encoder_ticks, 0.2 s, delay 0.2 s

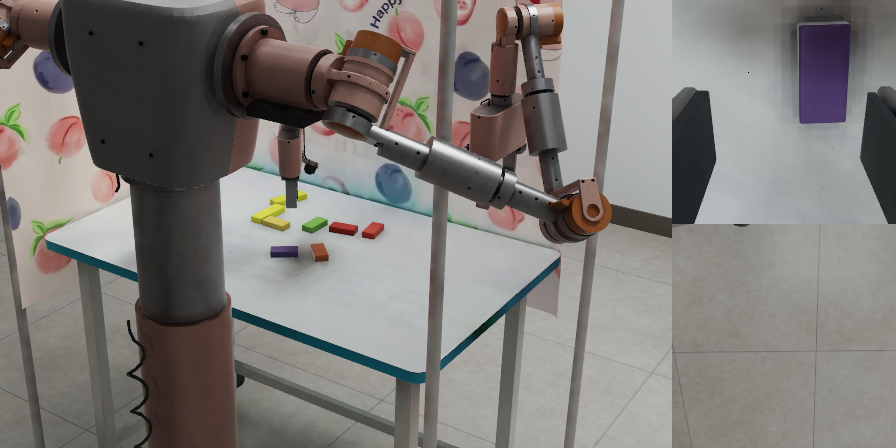R joints 142 -40 -95 -118 90 148 -39, 260 -488 325, -1 -1 -100, 100 -2 -1, 78. L joints -120 -103 148 -88 -21 113 -10, 420 67 125, 0 -1 -100, -83 -56 1, 40. Camera -1244 -1203 1015, 75 52 -41, 57 -82 0
3665,1597,965,705,3075,3729,1599,78,683,881,3730,1049,1810,3331,1939,40

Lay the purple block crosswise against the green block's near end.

3665,1597,965,705,3075,3729,1599,78,694,895,3744,1036,1809,3321,1932,39
